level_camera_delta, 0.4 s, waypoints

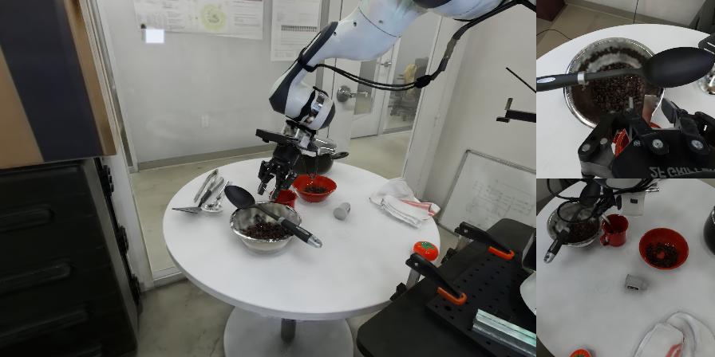R -1 413 739, -43 79 -43, -69 2 72, 47. Camera 520, 0 44 90, 100 -1 0

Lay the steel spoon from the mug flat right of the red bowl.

R501501498502500499453
